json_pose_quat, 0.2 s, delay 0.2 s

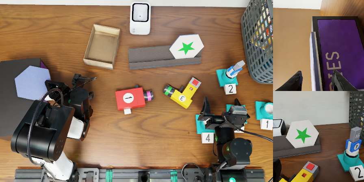R 243 -256 182, 100 -4 -8, -4 -100 -4, 98. L 322 335 104, 62 77 -15, -10 -12 -99, 34. Camera 26 34 900, 33 -2 -94, 0 -100 2
{"right": {"position": [0.243, -0.256, 0.182], "rotation": [0.002, -0.734, 0.030, -0.678], "gripper": 0.098}, "left": {"position": [0.322, 0.335, 0.104], "rotation": [0.614, -0.715, 0.255, -0.217], "gripper": 0.034}}

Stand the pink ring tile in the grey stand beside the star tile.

{"left": {"position": [0.321, 0.335, 0.105], "rotation": [0.615, -0.715, 0.254, -0.216], "gripper": 0.000}}
